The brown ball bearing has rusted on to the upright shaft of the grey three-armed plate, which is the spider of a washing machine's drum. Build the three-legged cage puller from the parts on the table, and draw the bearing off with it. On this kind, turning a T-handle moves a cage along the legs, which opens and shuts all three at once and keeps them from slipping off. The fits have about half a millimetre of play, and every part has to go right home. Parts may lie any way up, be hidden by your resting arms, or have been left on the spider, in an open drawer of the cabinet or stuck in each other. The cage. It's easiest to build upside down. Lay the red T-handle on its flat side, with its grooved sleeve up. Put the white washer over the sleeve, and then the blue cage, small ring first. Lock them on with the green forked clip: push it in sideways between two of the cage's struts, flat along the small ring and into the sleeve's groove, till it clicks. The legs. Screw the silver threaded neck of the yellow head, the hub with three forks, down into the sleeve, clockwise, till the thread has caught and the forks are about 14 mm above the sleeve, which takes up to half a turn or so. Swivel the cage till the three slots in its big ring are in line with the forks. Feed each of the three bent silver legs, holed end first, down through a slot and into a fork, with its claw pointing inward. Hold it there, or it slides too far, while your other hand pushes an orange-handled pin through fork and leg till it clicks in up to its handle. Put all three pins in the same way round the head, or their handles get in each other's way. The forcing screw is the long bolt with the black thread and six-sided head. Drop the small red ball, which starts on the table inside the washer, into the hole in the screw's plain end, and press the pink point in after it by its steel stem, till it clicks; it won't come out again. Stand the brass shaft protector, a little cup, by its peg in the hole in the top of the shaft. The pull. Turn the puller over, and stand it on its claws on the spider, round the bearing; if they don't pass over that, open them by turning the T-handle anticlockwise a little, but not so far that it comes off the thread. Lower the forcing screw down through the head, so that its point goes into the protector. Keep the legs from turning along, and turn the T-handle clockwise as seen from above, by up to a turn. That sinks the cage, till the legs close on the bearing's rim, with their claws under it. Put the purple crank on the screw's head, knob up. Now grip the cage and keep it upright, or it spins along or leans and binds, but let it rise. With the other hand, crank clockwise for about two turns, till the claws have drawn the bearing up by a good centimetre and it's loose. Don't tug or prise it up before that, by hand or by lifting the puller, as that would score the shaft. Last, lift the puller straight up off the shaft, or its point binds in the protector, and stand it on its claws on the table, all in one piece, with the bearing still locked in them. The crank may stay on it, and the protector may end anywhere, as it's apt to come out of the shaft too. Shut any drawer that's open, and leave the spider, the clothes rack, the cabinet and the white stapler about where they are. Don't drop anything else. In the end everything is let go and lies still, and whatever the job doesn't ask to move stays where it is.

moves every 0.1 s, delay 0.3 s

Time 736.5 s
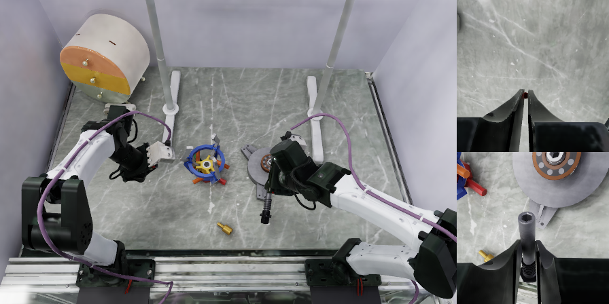C559 R536712350474579556596527506016 L448721358540591507522497402006

R459486511524497506490
R459485512525497507490
R462484512524498507490
R459483510524496507490
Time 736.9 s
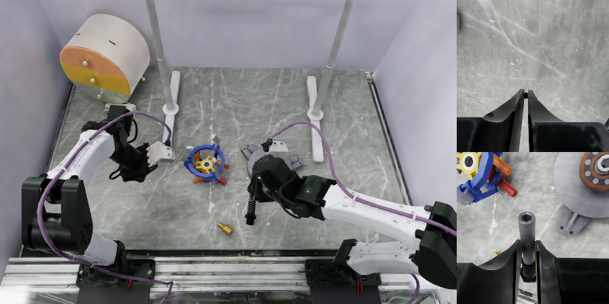C559 R524711348466568565594527521016 L448721358540591507522497402006

R458481510525496508490
R461481511524497508490
R459481508524496508490 L503493498499494501494
R458478508525495509490 L507486497497487502494
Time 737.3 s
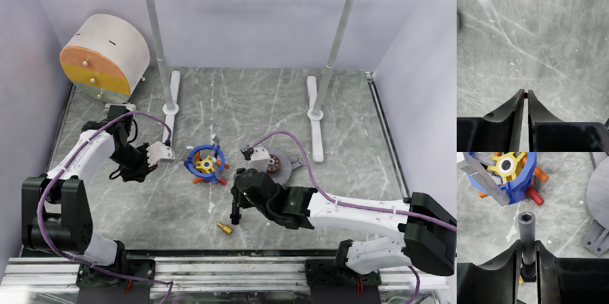C559 R511711347458555572591524535016 L448721358540591507522497402006

R462477508523496509490 L507483496496485503494
R459476506524495510490 L509478496496482504494
R457474506524495511490 L507475496495480505494
R460473506523496512490 L506476496495481505494
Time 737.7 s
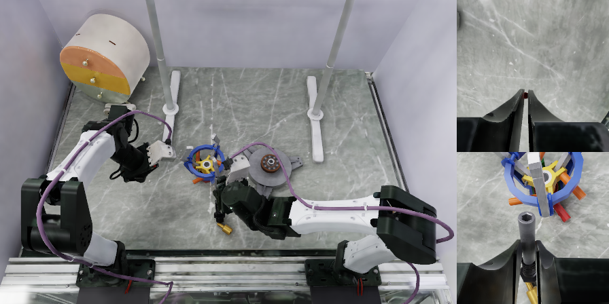C559 R500711346450545574586518547016 L449720357540592507527496404006

R457470504523494512490 L506476495495479505494
R454471501523493512490 L506476494494478505494
R457472500521493511490 L505478494495480505494
R455472498521492511490 L506477495495479505494
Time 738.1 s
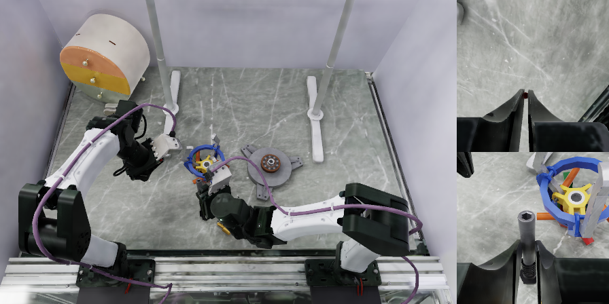C559 R488712345442531576581510558016 L452714356535593510541494409006

R456473497521491511490 L506478495495478505494
R459473497519492511490 L505480495495480505494
R472473498514494511490 L506479494495477506494
R485475498509496509490 L507479493493475506494
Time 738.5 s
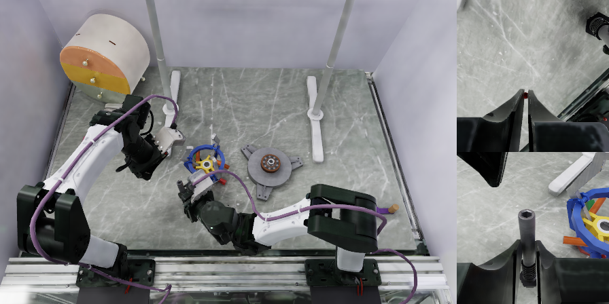C559 R476711344435517574575501566016 L455709355530595510557491418006

R494482500506498509490 L509479492492472507494
R496489501504500509490 L510480493492471507494
R497493501504500509490 L509484492490470508494
R498496501503501509490 L509486491490469508494
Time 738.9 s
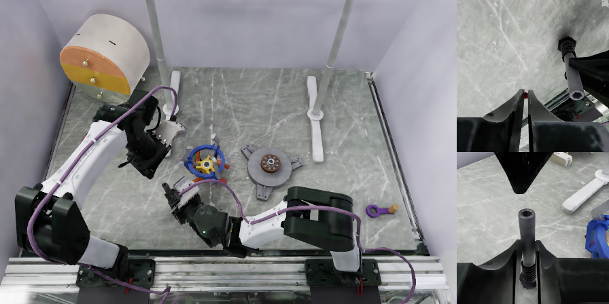C559 R468711343430508571570494571016 L458703353524596512572491431006

R499496501502501507490 L508488491490469509494
R500496501502501506490 L508488491491470509494
R501497500501501504490 L505492493493477507494
R502497500501501504490 L504493494493479507494
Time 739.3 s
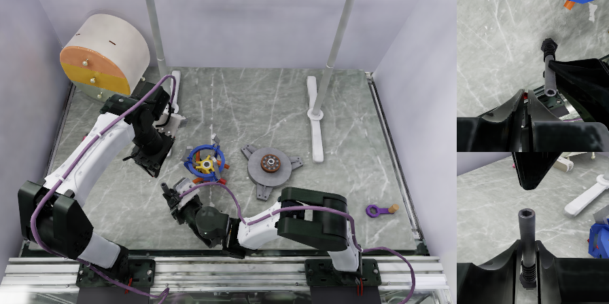C559 R467710343429504570570496571016 L462697351517598510588490453006

R502497500501501503490 L504494494494480507494
R502497500501501503490 L505494496494481507494
R502497500 L504496497496486506494
R502497500 L502496498496486506494
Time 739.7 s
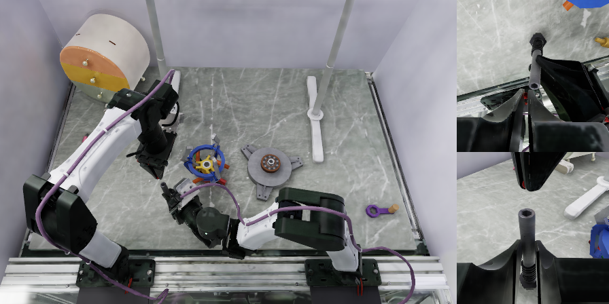C559 R466710343429502570570496571016 L465694348510599506597492476006

R502497500 L503495498496486506494
R502497501 L505494498496485506494
R502497501 L504495498496486506494
R502497501 L502497498497490506494
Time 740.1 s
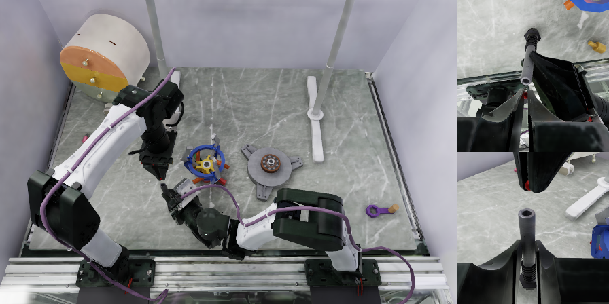C559 R466710343429501570570497571016 L466693347507600503599493488006

R501497501 L499499500498494505494
R501498501 L498499501499497504494
R501498501 L498500502499498504494
R500498501 L498500502499499504494
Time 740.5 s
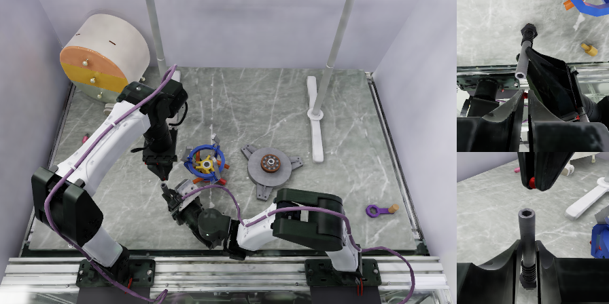C559 R466710343429501570570497571016 L468692346505600501600495500006

R500498501 L498500502499500503494
R500498501
R500498501
R500498500
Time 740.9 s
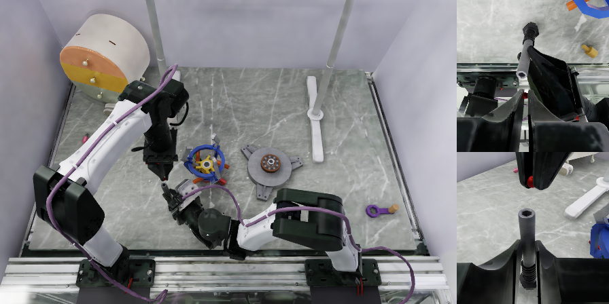C559 R467710343429500571571497571016 L468692346502600500600498502006

R500498500
hold
R500498500
R500498500
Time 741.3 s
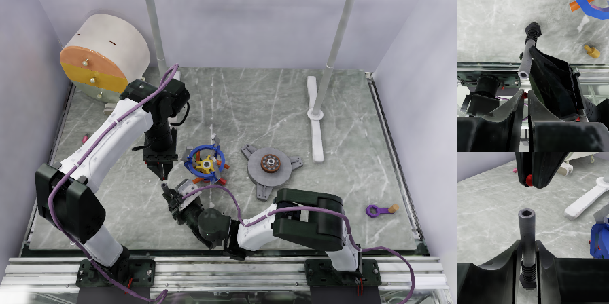C559 R467710343429500571571497571016 L467692346501600500600499502006

hold
hold
R500498500
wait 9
R499498501501500502490
R499498501503500504490
R498498502504500506490
R498502502505500506490
R497508502505500505490 L500503500
R498512502505500504490 L499505500
R498511502503499503490 L499508500
R498509501502499502490 L498510500
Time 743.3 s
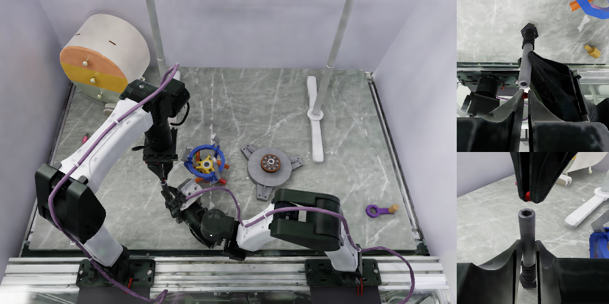C559 R466707344430492571571500571016 L467692346501600500600499502006

R498507501 L497513499
R498509500 L497512499
R498512500 L497512499
R498514499 L497511499
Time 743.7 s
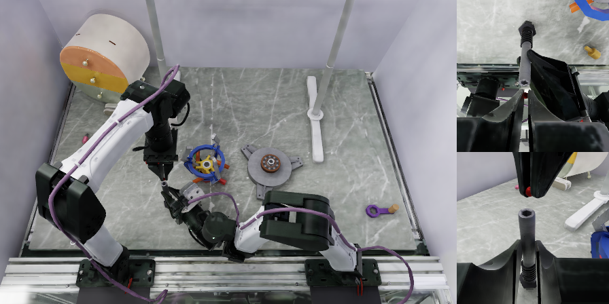C559 R466708344430487571571500570016 L467693346501600500600499501006

R498514500500499497490 L497508499
R498513500500499497490 L497505499
R498507500 L497502499
R498501499 L497502498
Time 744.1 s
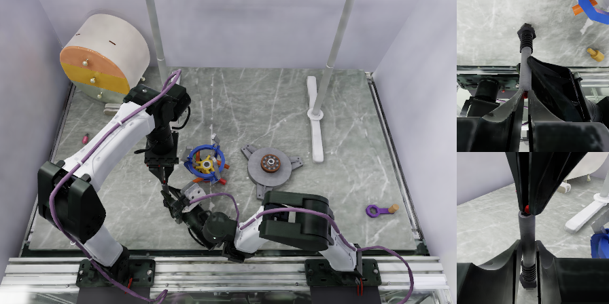C559 R466708344430486570571501570016 L467696346500600498600500501006

R498500499 L497502497
R498500499 L497501497
L497500498
L498498500
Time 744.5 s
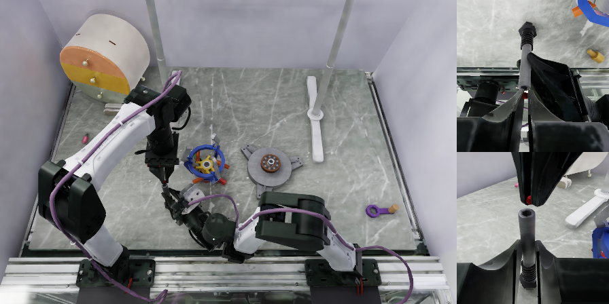C559 R466710344430488570571499570016 L467697346500600499600500500006

L499498500
hold
hold
hold
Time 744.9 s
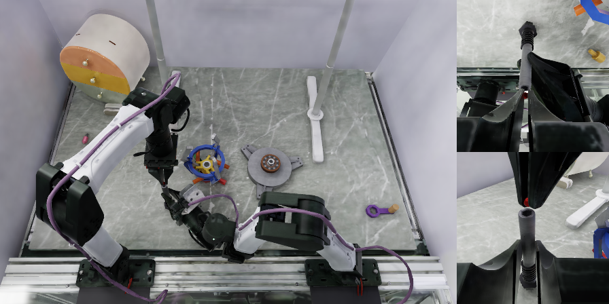C559 R466710344429488570570499571016 L467697346501600500600499501006

L499502500
L499504499
L499505499
L499505499
L500503500
L500502500
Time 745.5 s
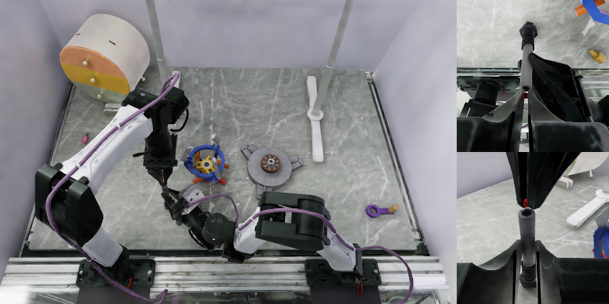C559 R466710344429488570570499571016 L466698345501600499600499501006

L501501501
hold
hold
hold
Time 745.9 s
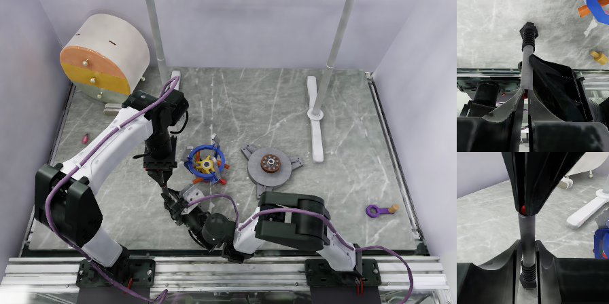C559 R465710344429488570570499571016 L466699345501600499600499501006

hold
hold
L500500500500500500514
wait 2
L500500500500500500491
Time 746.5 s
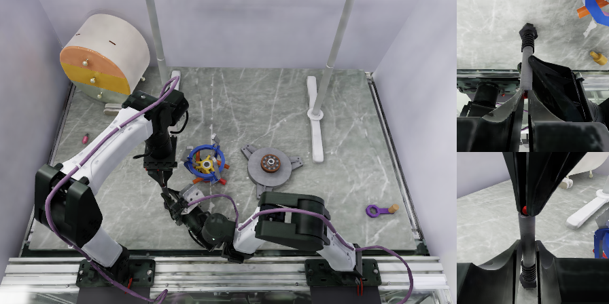C559 R465710344429488570570499571016 L466699345501600500600499501006

L500500500500500500490
L500500500500500500493
hold
hold
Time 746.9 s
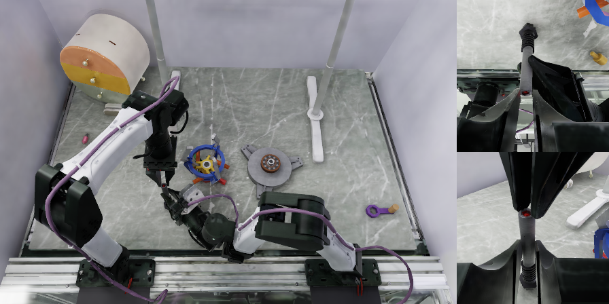C559 R465710344429488570570499571016 L466699345501600500600499501013

hold
hold
hold
L500500500500500500505
L500500500500500500505
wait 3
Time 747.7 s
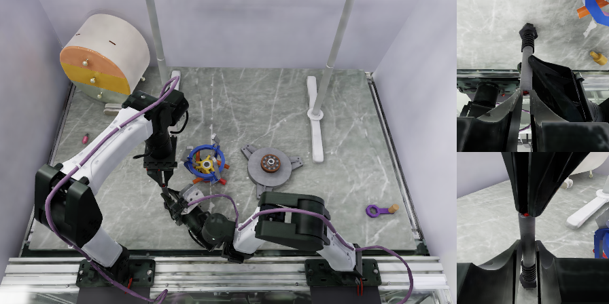C559 R465710344429488570570499571016 L466699345501600500600499501012

hold
L500493500
L500487500
L500480500
L500475499
L499481498
L498490495
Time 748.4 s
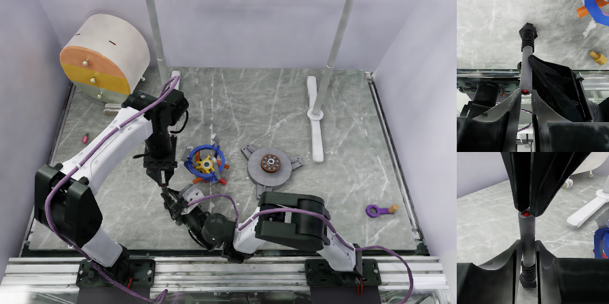C559 R465710344429488570570499571016 L466698346501600500600499501013

L498496495497500502500
L499498496497500502500
L499498497
L500498498
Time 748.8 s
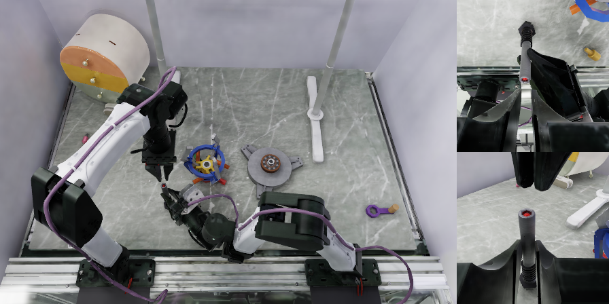C559 R465710344429488570570499571016 L467693346502600502600498501013

L500498499
hold
hold
L500502500
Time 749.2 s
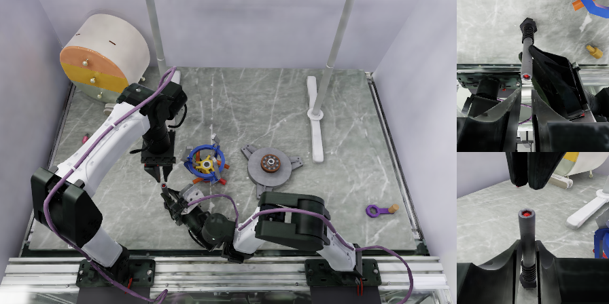C559 R465710344429488570570499571016 L466692345502600501600498501013

hold
hold
hold
hold
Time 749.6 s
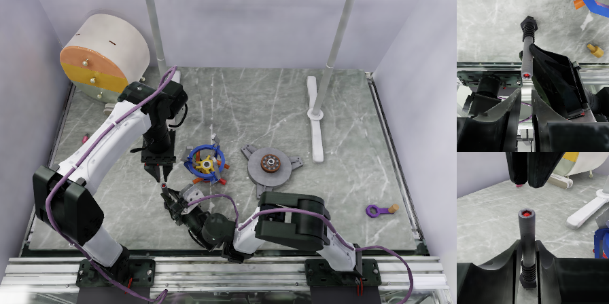C559 R465710344429488570570499571016 L466693345501600499600499501013

R500501500 L487504508507500499527
R500502500 L474508515513501499527
R500503500 L468510518517501499519
R500503500 L462509522522503499500
R500503500 L463509527525505499500
